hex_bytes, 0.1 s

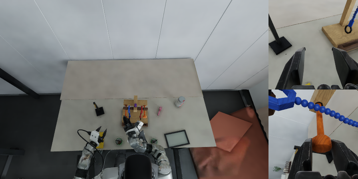R -53 920 244, -35 19 92, 43 90 -2, 24. L -199 972 182, 37 35 86, 92 -1 -39, 37. Camera 1104, 1 90 44, 100 -1 0

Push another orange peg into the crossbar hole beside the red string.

81180181F800800800C348008008008008008008A4
